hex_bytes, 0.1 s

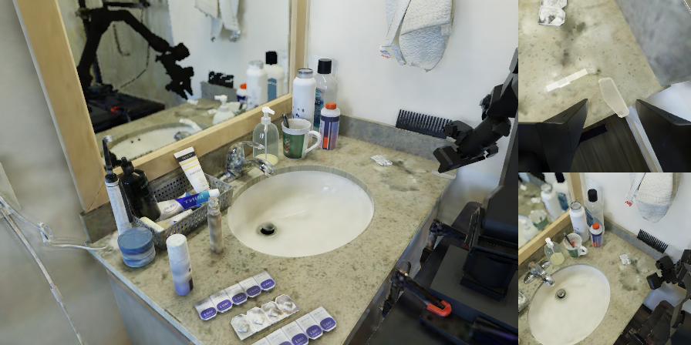R 532 489 854, -20 89 42, 90 0 43, 57. Camera 524, -1 51 86, 100 1 0

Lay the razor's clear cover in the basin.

80380384A7F980980B581
